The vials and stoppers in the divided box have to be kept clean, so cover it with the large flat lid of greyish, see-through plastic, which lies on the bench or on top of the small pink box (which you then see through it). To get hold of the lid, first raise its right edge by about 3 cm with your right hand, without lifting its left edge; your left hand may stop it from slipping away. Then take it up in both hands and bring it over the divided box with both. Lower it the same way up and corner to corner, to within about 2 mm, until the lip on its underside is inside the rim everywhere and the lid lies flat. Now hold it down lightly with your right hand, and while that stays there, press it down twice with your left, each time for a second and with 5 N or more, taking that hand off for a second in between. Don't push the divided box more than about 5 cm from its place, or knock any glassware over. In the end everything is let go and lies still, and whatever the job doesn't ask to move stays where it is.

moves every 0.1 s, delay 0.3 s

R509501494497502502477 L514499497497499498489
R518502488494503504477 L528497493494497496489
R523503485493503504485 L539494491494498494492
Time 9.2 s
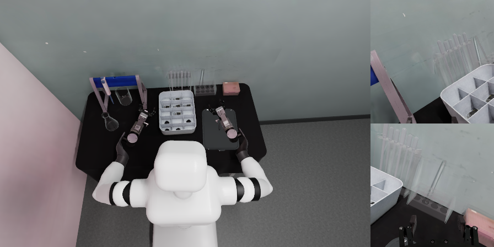C562 R550779435466507594588467534071e596758298 L444780430530507595588536470071e406759292

R521503485492503503500 L539495491494498494500
R520503485492504503500 L538495491493498494500
R514501490495503502500 L528496493495499496500
R514503490496502503500 L528496493496499496500
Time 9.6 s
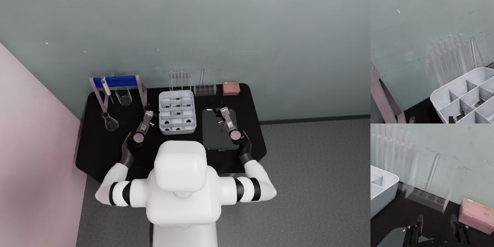C562 R557780430470513594591475533048e600757293 L454779427526514596591529471061e409761290

R516503489494503504500 L532498492494497495500
R519504487493504503500 L540496491494498494500
R513501491495502502500 L529496494496499496500
R512503491495502503500 L527497494496498496500
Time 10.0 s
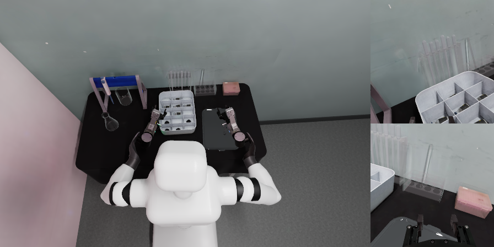C562 R563781426473519594594482531048e603755288 L466778424524521595594521472060e414764290

R514503489494503504500 L532497493494497495500
R516505488493504503500 L540496491493498494500
R512503492495503502500 L528496494496499496500
R511502492495502502500 L528497494496499496500
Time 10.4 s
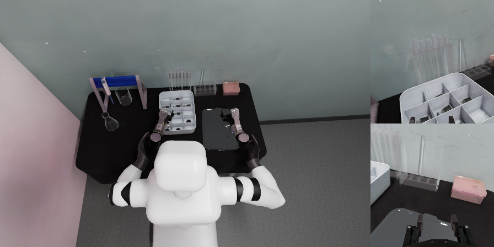C562 R568782422475525594595488528048e606754284 L475778421521526594595515474060e421767291

R513503490494503503500 L531499493494497495500
R515504489493503504500 L539497491494498494500
R511504492495502503500 L528497494496499495500
R510503493495503502500 L528499494495498495500
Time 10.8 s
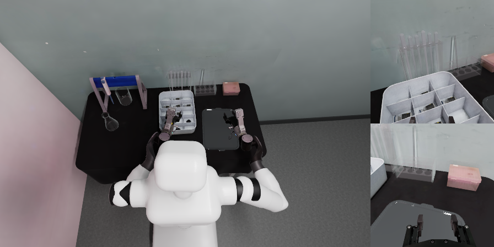C562 R573784417478533592597496524048e608752280 L489778417520534592597507477060e433769292

R511505490493503504500 L531502493493497496500e522500509
R513504490493503504500 L540501491493498494500e523498511
R510503493495503502500 L527499495496499497500
R509503493495503502500 L528500494495499496500
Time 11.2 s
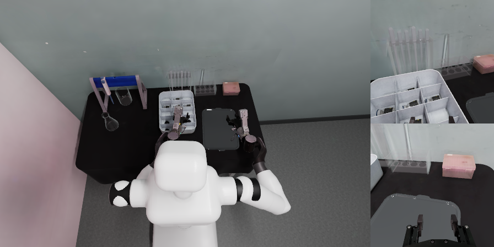C562 R578786414480540589598504520048e609750277 L501778414519541589598498481060e444770292

R509505491493503504500 L531502493493497495500
R512506490493504504500 L538502491493497494500e523495511
R509504493495503503500 L528503493495498496500e508496514
R507505493494503503500 L526501495495499497500
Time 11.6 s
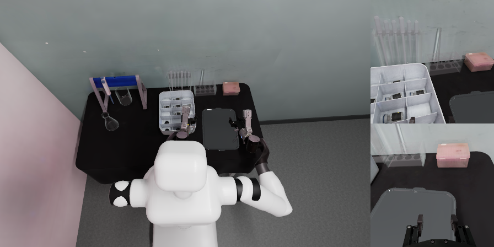C562 R582788410482547586598511515048e610749275 L513778411518547586598491484060e452770295

R508506493493503504500 L528502494494498495500
R507505494494503504500 L529502494494498495500
R507505495495503503500 L522501496496498498500e496492527
R505504495496502502500 L517499498498499499500e496492522
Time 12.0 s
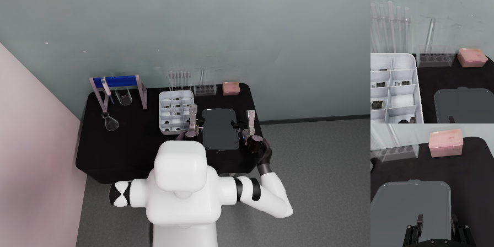C562 R585790407483554582598517509048e610749274 L525780407518554582598483489060e459768299

R504504496497502502500 L512500499498499499500
R503503497497502502500 L509502499497499499500
R503503497497502501500 L510501499498500499500
R503502498 L508500499499499499500
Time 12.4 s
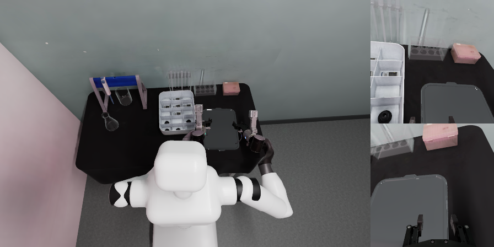C562 R587792405483559579597522505048e610749273 L533781405519559579597478493060e460765307

R501501499499501502500 L508501498499499499500
R501502498498501502500 L508500499499500499500
R502502498 L508500499498500499500
R502501499499501501500 L505500500
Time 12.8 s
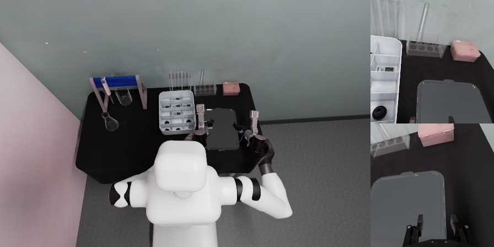C562 R588793403484561578597523502048e609749273 L537782404519561577597476496060e460763311

L502499501
Le497498505
Le497498504
hold
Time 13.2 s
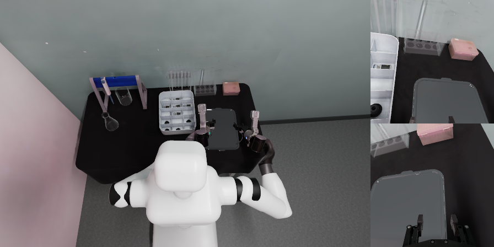C562 R589793403483562577597525501048e609749273 L539782404519562576597475496060e460762314

hold
hold
R499504502 L499513502500499500500
R498507504500499500500 L500525503
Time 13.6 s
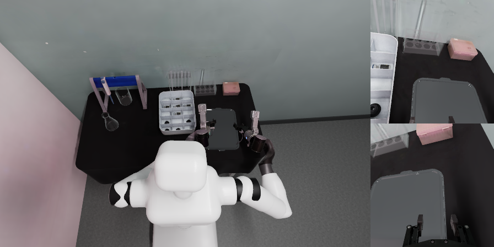C562 R589794403483562577597525501048e609749273 L539782404520562576597474496060e460761314

R497511504 L498535501
R498513502 L496536499
R498509500 L496526498e490498506
R498509500 L497522499e490497509
R498510501 L496519502
